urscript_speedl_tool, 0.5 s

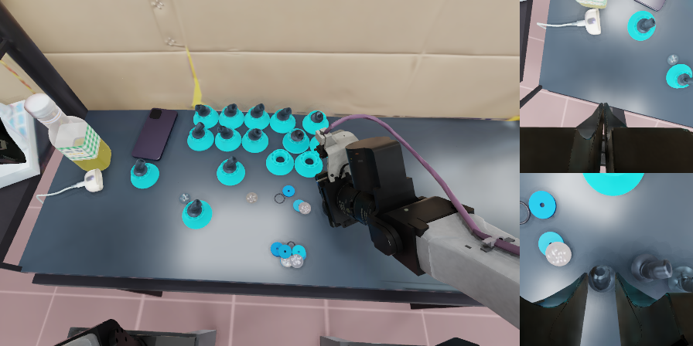R 129 544 205, -24 79 56, 92 0 40, 26. L -330 321 195, -11 88 47, 97 0 22, 0. Camera 578, -2 89 45, 100 2 0

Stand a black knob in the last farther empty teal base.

speedl(in_tool([0.000, 0.000, 0.000, 0.00, 0.00, 0.00]), a=5) # right
rq_move(237) # right
speedl(in_tool([0.000, 0.000, 0.000, 0.00, 0.00, 0.00]), a=5) # left
rq_move(255) # left
